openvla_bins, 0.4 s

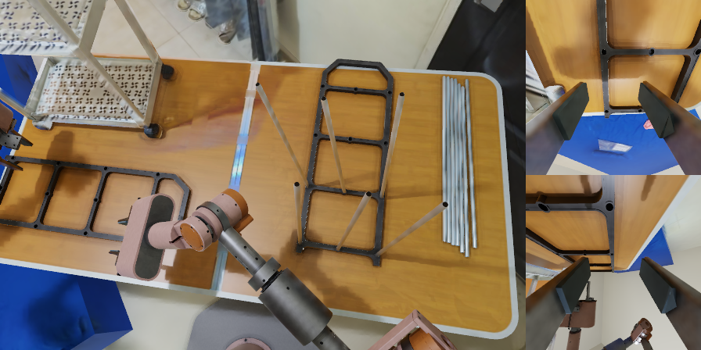R -285 126 743, -65 14 74, -16 93 -32, 54. L -548 -46 836, 11 35 93, -15 93 -34, 54. Camera 797, -10 -34 -93

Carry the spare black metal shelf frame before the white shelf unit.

done
